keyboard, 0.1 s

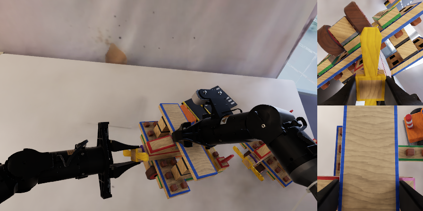R 73 473 268, -53 78 33, 84 43 33, 63. L -61 476 216, 84 43 34, -6 -54 84, 30. Camera 733, 0 79 61, 100 0 0

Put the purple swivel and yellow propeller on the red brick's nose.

R> x41 L> k8 q4 l3 x30
